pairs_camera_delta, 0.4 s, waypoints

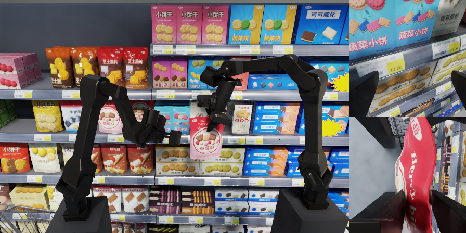R 129 43 904, -33 88 34, -4 -37 93, 22. L -30 85 1059, 45 7 89, 88 12 -45, 77. Camera 538, 0 -92 -39

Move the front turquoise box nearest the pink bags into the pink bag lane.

R: position x=+0 y=+0 z=+0 grip=-9 | L: position x=-33 y=-16 z=+57 rotation rx=-3.9 ry=-20.6 rz=-2.3 grip=+1
